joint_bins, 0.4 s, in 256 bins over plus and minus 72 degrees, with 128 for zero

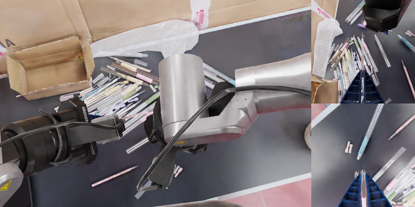R joints -82 -49 90 -114 105 -70 22, 289 -92 34, -2 1 -100, 42 91 0, 9. L joints -17 40 -28 -128 -130 -66 -53, 331 40 80, 32 -60 -73, -94 -14 -30, 4. Camera 146 -36 822, 28 -3 -96, -12 -99 0

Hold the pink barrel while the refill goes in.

138 103 116 139 92 137 129 0 107 134 117 130 125 137 169 0
